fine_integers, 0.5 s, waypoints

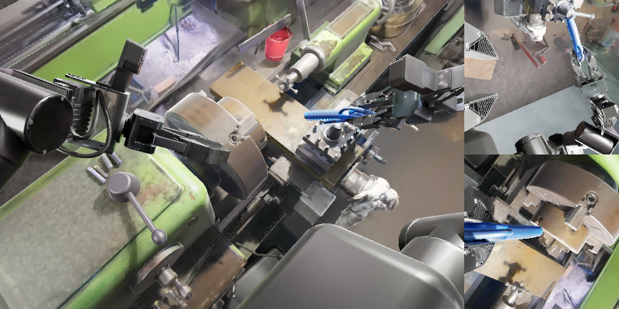R 252 -429 131, 52 15 -84, 64 -72 26, 24. L 332 -88 231, -65 -64 -41, -66 20 73, 46. Camera 160 18 662, 33 -26 -91, -62 -79 0
25242,-42906,13132,27273,11442,8578,2416,33164,-8785,23141,14998,-13160,-917,4608

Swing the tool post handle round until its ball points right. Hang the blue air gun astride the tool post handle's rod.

23442,-52746,8281,29118,3251,4997,0,33150,-8808,23139,14998,-13180,-917,4592
